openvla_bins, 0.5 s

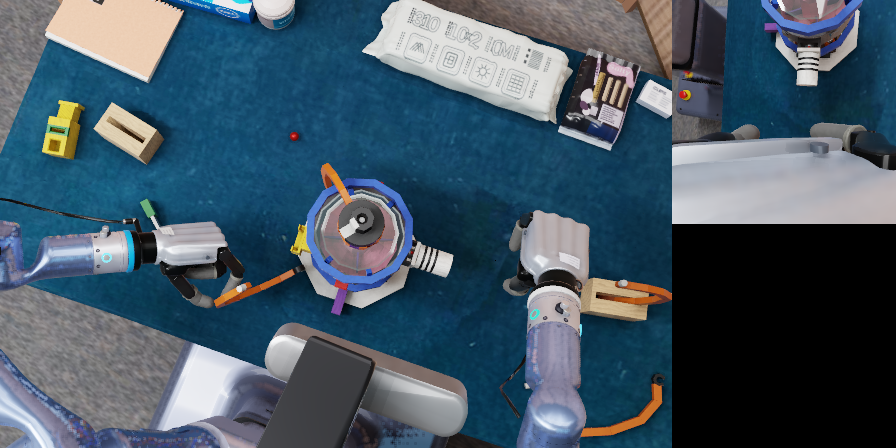R 238 55 1048, -41 24 88, 24 -90 36, 43, tips -23 75 135, -29 135 135, -29 84 76, -47 87 73, -63 88 64. L -176 113 1168, 37 90 21, 89 -41 19, 12, tips 32 90 130, 36 122 128, 36 85 76, 53 87 71, 71 91 66. Camera 1363, 0 -17 -99

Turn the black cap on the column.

132 133 137 122 144 127 124 128 128 128 128 128 128 128 128 128 128 128 128 128 128 128 137 124 128 115 130 126 0 128 128 128 128 128 128 128 128 128 128 128 128 128 128 128
